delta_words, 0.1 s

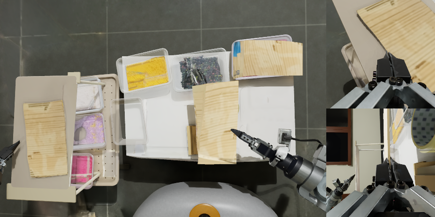R 87 800 -53, -85 13 51, 13 99 -3, 2. L -504 678 -87, 37 67 65, 86 1 -50, 0. Camera 910, -15 99 1, 99 15 0

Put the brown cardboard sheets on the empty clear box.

R left 41 up 1 near 2 ccw 1 close 2 L left 8 down 5 near 1 ccw 1
